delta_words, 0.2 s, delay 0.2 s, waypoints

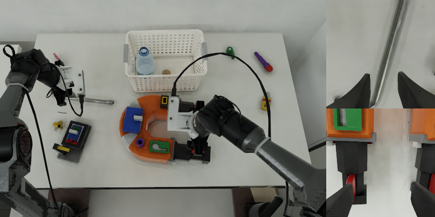R 97 716 224, -8 99 14, 9 -14 99, 64. L -298 774 389, 14 98 14, 15 12 -98, 30. Camera 856, 1 92 39, 100 -1 0

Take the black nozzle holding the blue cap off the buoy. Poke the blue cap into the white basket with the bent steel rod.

R left 5 down 38 near 41 tipnear 7 cw 1 tipleft 2 close 1 L left 54 down 30 away 8 tipnear 6 cw 14 tipleft 9 close 1
